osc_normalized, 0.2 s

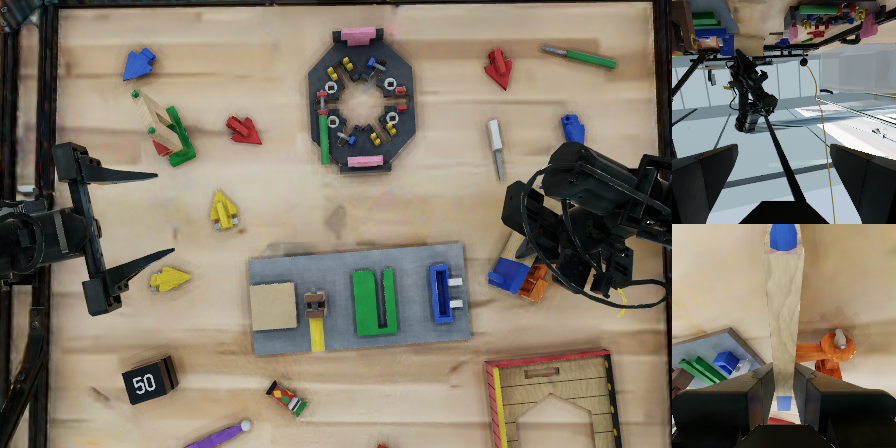R 6 -226 49, -31 47 -83, -45 -84 -31, 12. L 51 218 184, 22 -97 -8, 98 21 7, 80. Camera 3 -4 870, 5 3 -100, 0 -100 -3

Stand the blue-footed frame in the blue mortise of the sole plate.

[-0.001, -0.002, 0.109, -0.005, -0.001, 0.001, 1.00, 0.000, 0.000, 0.000, 0.000, 0.000, 0.000, -1.00]
